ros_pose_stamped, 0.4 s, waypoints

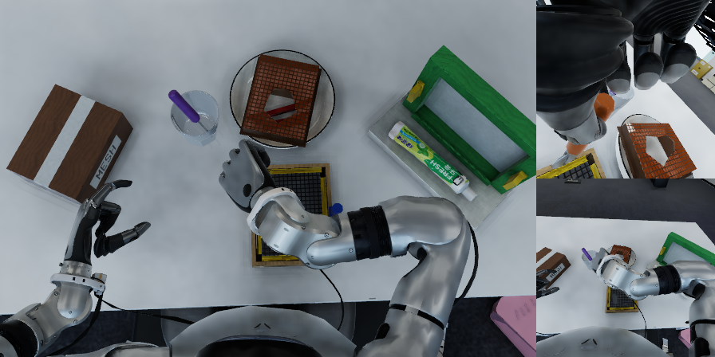R 271 22 141, 25 -18 -95, -60 -80 -1, 16, tips 8 -78 134, 6 -107 134, 13 -74 87, 27 -78 83, 40 -81 75. L 224 196 125, 45 -85 -26, 89 44 11, 56, tips -9 61 136, -10 132 133, 5 79 82, 19 82 79, 34 82 75. Camera 61 -6 947, 25 1 -97, 4 -100 0
right_pose: {position: {x: 0.2711, y: 0.0219, z: 0.1415}, orientation: {x: 0.936, y: -0.314, z: 0.150, w: 0.047}}
right_gripper: {position: 0.0162}
right_thumb: {thumb_x: 0.0076, thumb_y: -0.0778, thumb_z: 0.1344}
right_index: {index_x: 0.0056, index_y: -0.1070, index_z: 0.1341}
right_middle: {middle_x: 0.0131, middle_y: -0.0740, middle_z: 0.0872}
right_ring: {ring_x: 0.0268, ring_y: -0.0780, ring_z: 0.0826}
right_little: {little_x: 0.0398, little_y: -0.0809, little_z: 0.0746}
left_pose: {position: {x: 0.2237, y: 0.1962, z: 0.1249}, orientation: {x: 0.447, y: 0.656, z: -0.283, w: 0.538}}
left_gripper: {position: 0.0559}
left_thumb: {thumb_x: -0.0089, thumb_y: 0.0614, thumb_z: 0.1364}
left_index: {index_x: -0.0100, index_y: 0.1323, index_z: 0.1329}
left_middle: {middle_x: 0.0050, middle_y: 0.0788, middle_z: 0.0821}
left_ring: {ring_x: 0.0194, ring_y: 0.0824, ring_z: 0.0792}
left_little: {little_x: 0.0339, little_y: 0.0825, little_z: 0.0752}

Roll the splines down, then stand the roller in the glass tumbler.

right_pose: {position: {x: 0.2713, y: 0.0176, z: 0.1378}, orientation: {x: 0.933, y: -0.323, z: 0.150, w: 0.053}}
right_gripper: {position: 0.0000}
right_thumb: {thumb_x: 0.0075, thumb_y: -0.0776, thumb_z: 0.1345}
left_pose: {position: {x: 0.2237, y: 0.1959, z: 0.1252}, orientation: {x: 0.448, y: 0.655, z: -0.283, w: 0.538}}
left_gripper: {position: 0.0597}
left_thumb: {thumb_x: -0.0088, thumb_y: 0.0617, thumb_z: 0.1364}
left_index: {index_x: -0.0099, index_y: 0.1319, index_z: 0.1329}
